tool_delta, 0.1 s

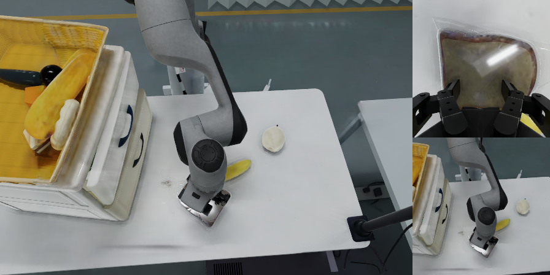R 10 838 239, 1 100 2, -85 0 52, 60. Camera 865, 0 88 47, 100 -1 0

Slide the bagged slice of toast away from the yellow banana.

R524525508500502499501
